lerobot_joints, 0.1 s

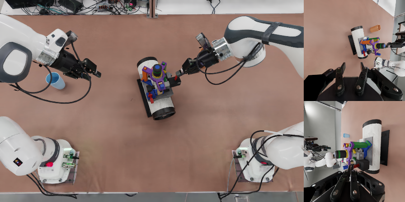R joints 28 -13 4 -143 74 122 -30, 317 -112 312, -24 81 -54, 15 -52 -84, 2. L joints -43 -48 10 -156 -24 126 -23, 274 256 372, 1 -53 -85, 0 -85 53, 54. Camera -87 14 1038, 35 0 -94, -1 -100 0
{"right_j1.pos": 28.0, "right_j2.pos": -13.2, "right_j3.pos": 4.4, "right_j4.pos": -142.7, "right_j5.pos": 73.7, "right_j6.pos": 121.7, "right_j7.pos": -30.1, "right_grip.pos": 3, "left_j1.pos": -42.9, "left_j2.pos": -47.7, "left_j3.pos": 10.1, "left_j4.pos": -155.8, "left_j5.pos": -23.5, "left_j6.pos": 125.8, "left_j7.pos": -22.7, "left_grip.pos": 63}

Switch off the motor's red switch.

{"right_j1.pos": 28.0, "right_j2.pos": -13.2, "right_j3.pos": 4.4, "right_j4.pos": -142.7, "right_j5.pos": 73.7, "right_j6.pos": 121.7, "right_j7.pos": -30.1, "right_grip.pos": 2, "left_j1.pos": -42.9, "left_j2.pos": -47.7, "left_j3.pos": 10.1, "left_j4.pos": -155.8, "left_j5.pos": -23.5, "left_j6.pos": 125.8, "left_j7.pos": -22.7, "left_grip.pos": 63}
